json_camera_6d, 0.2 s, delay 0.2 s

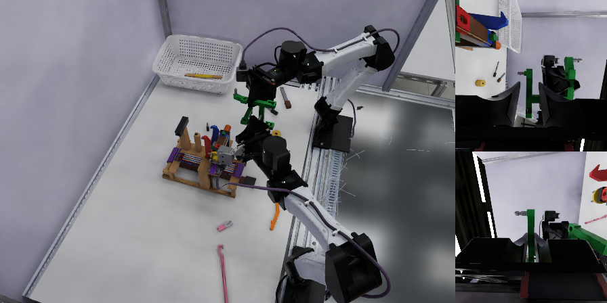R 65 -141 948, -78 47 -40, 3 67 74, 12. L 70 -79 998, -47 -64 60, -3 -67 -74, 38. Camera 1074, -1 -57 -82
{"right": {"position": [0.065, -0.141, 0.948], "rotation": [-0.620, -0.570, 0.540, 0.026, 0.673, 0.739], "gripper": 0.012}, "left": {"position": [0.070, -0.079, 0.998], "rotation": [-0.880, 0.370, -0.299, -0.029, -0.669, -0.742], "gripper": 0.038}}

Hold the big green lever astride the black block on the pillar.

{"right": {"position": [0.065, -0.141, 0.948], "rotation": [-0.619, -0.570, 0.540, 0.026, 0.673, 0.739], "gripper": 0.000}, "left": {"position": [0.070, -0.078, 0.999], "rotation": [-0.880, 0.370, -0.300, -0.031, -0.672, -0.740], "gripper": 0.000}}
